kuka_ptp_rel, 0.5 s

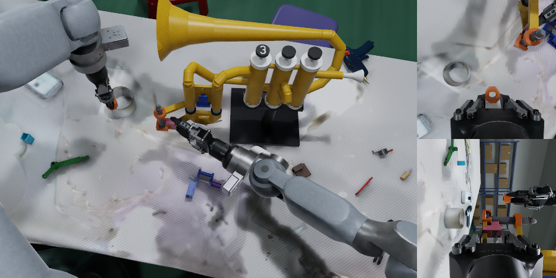R joints -19 75 -59 70 -41 7 22, 514 244 171, 36 93 -1, 0 1 100, 35. L joints 118 46 -49 -79 -62 36 54, 511 409 231, 0 1 -100, -84 -55 0, 28. Camera 95 58 1046, 41 9 -91, 21 -98 0

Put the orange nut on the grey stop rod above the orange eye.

R: GRIP(0.0)
L: PTP_REL {A1 -10.32, A2 21.54, A3 14.93, A4 -4.45, A5 -35.85, A6 4.01, A7 -8.08}
L: GRIP(0.0)
